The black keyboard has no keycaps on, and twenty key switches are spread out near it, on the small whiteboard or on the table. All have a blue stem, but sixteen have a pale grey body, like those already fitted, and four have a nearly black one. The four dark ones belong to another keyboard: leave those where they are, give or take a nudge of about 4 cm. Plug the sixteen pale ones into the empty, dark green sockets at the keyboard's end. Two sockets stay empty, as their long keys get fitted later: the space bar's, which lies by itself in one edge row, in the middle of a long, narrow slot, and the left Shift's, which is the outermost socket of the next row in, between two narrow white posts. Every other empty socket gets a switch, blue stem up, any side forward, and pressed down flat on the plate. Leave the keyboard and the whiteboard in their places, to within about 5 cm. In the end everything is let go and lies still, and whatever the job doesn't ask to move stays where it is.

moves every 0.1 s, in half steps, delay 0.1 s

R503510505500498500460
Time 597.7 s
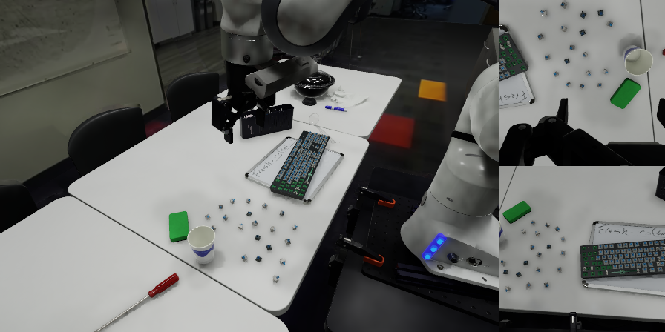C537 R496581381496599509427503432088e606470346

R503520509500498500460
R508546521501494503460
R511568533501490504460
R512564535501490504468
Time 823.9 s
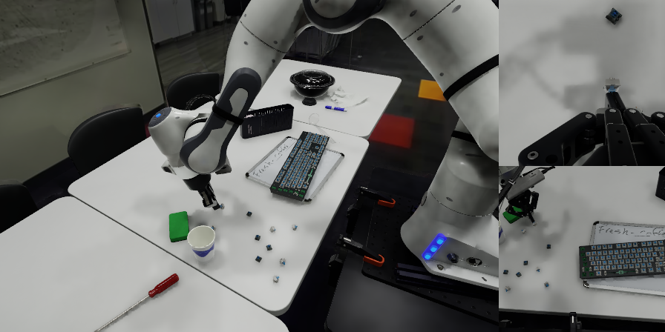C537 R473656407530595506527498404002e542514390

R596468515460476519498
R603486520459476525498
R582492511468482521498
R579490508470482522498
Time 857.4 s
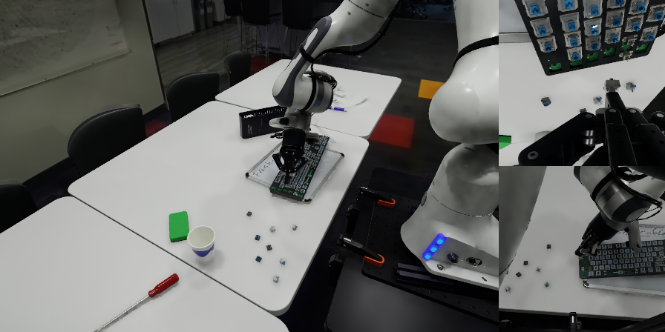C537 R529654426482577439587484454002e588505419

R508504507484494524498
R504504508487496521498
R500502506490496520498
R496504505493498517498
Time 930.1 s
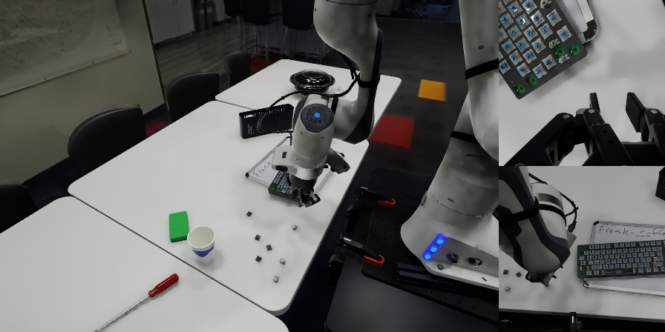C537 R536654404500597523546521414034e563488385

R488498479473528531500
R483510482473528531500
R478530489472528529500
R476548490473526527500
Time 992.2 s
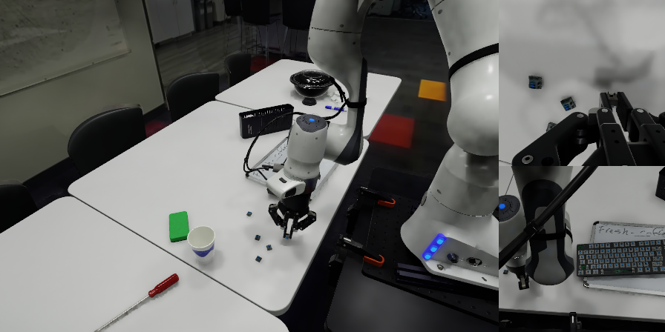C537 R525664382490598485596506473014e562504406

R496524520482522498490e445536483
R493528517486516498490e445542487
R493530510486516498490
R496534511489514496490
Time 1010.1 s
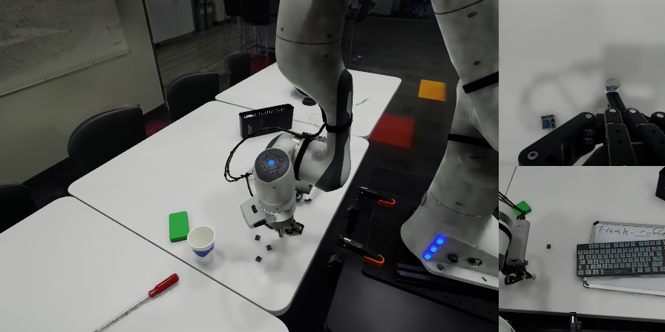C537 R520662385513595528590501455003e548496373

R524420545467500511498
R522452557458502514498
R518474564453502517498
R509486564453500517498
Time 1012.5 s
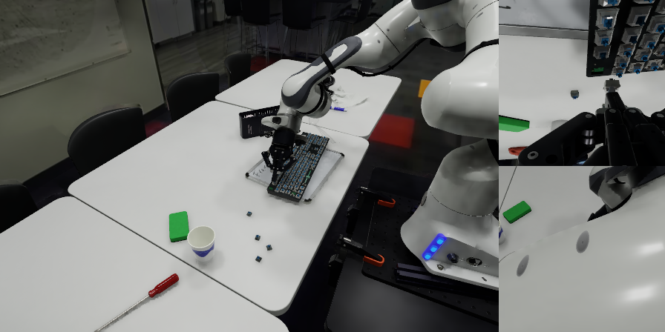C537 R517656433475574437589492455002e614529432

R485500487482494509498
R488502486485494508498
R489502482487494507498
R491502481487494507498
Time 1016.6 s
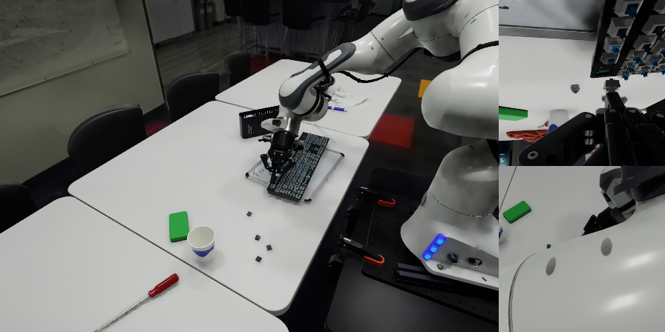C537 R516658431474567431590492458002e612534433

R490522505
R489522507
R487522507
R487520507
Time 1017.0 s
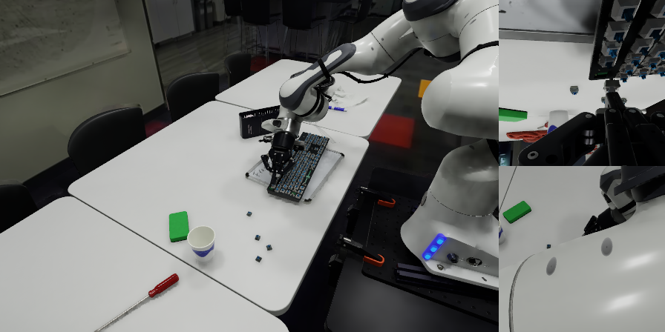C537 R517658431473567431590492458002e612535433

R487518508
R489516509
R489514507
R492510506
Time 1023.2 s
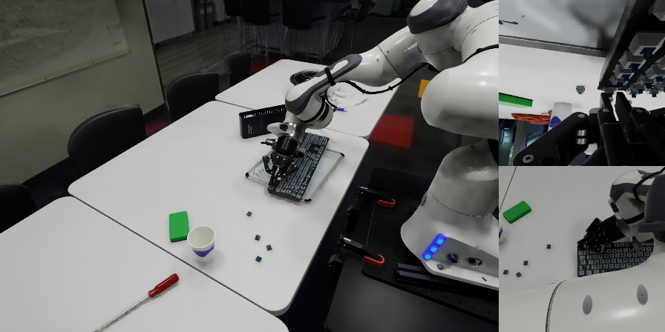C537 R516662433463560429590505457011e618543434

R508438494501500498500
R511420493506500495500
R524412491518500489540
R536410486529500480540
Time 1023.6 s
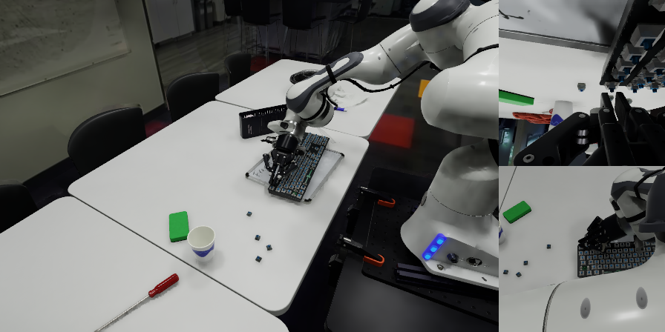C537 R516658434463562431590506457014e619538433

R552416483539500475540
R564420476543500471537
R574422473546500468528
R580426473546502468519
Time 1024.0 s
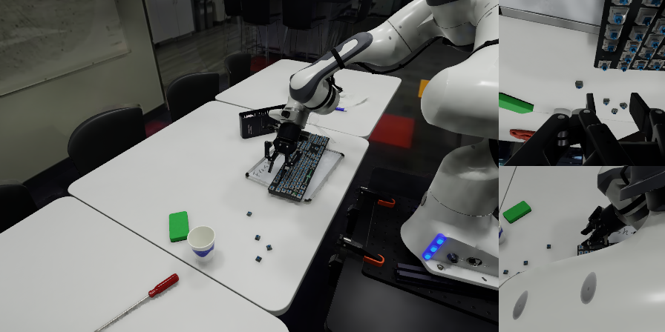C537 R520650436469577445591507459050e620522428

R582428471548502467510
R584432472548502467500
R580438471546502468500
R578444472543504470500
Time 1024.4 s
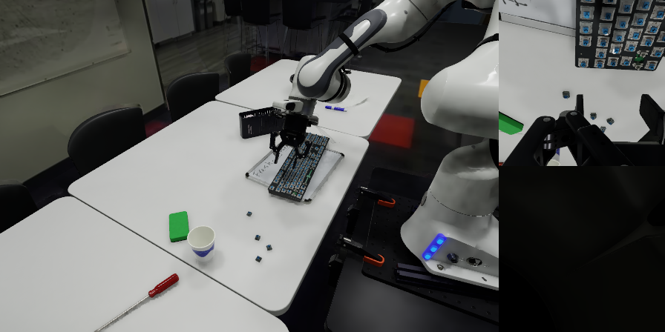C537 R528642436479591464592506460060e617503418

R571452474538504472500
R564460476533504475500
R551468478526506479500
R540476479520506483500
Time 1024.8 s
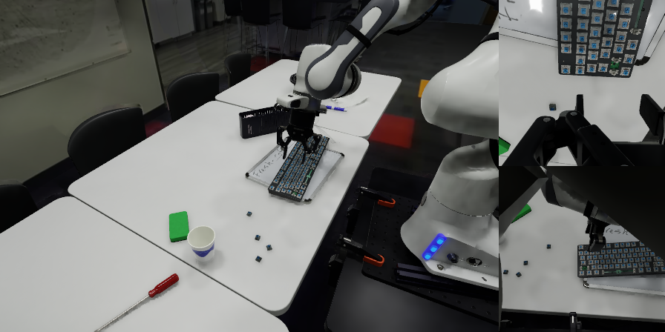C537 R534637435487597479592504461060e611490408

R529482482512506487500
R522488482507506490500
R518492483504506493500
R516494482504506495500
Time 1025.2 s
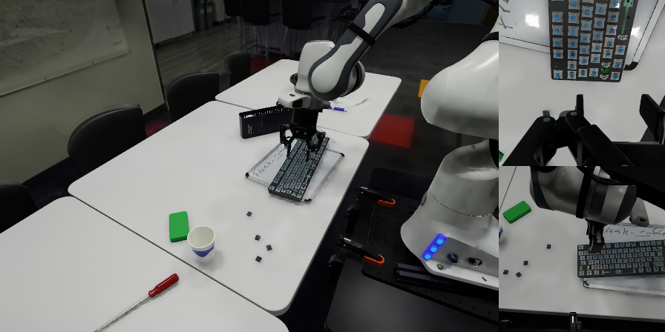C537 R536635435491598483592502461060e609486403

R514494481504506495500
R513494485503504497500
R509494490
R506494495
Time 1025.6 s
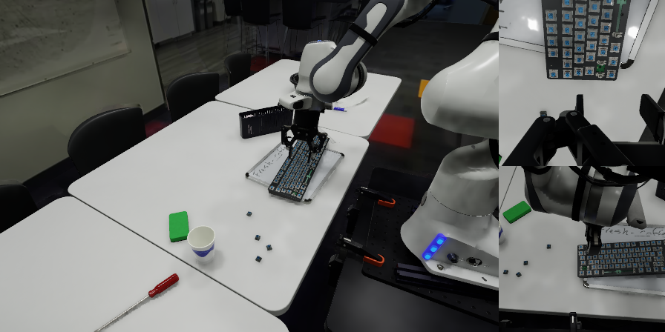C537 R538635433492598484592501460060e608485401

R504496499
hold
hold
R496502501
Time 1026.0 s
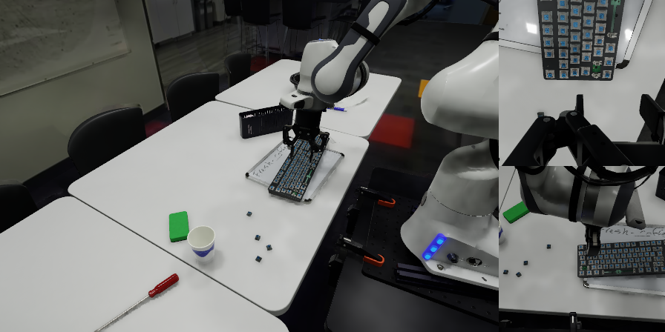C537 R539634433493599486591501459060e607484400

R494502500
R494502500
R494502498
R494502498
R494502498
R494502500
R496502501
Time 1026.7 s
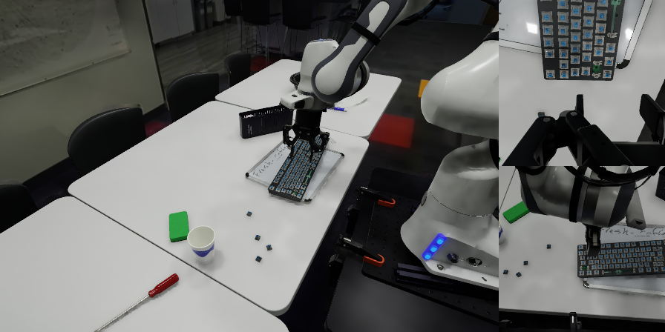C537 R538635433492599485591501459060e608484400

R497500503
R499500504
R499500504
hold
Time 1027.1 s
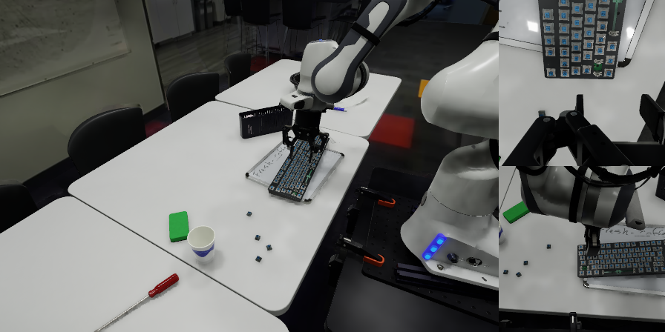C537 R538635432492598485591502459060e608484400

hold
hold
hold
hold
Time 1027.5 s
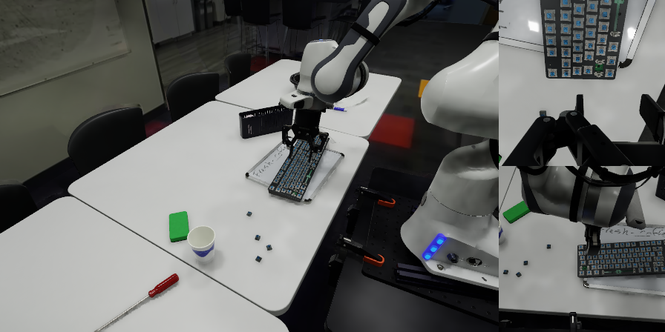C537 R538635433491598485591502460060e608484400

hold
hold
hold
hold
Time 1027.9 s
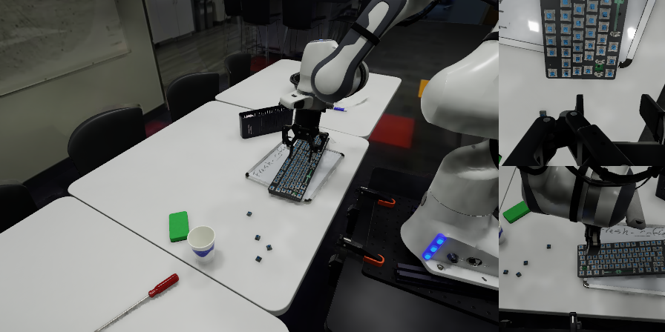C537 R538635433491598485591502459060e608484400

hold
hold
hold
hold
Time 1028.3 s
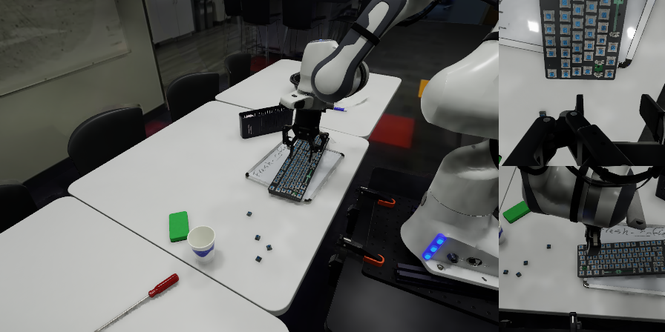C537 R538635433491598485591502459060e608484400

done
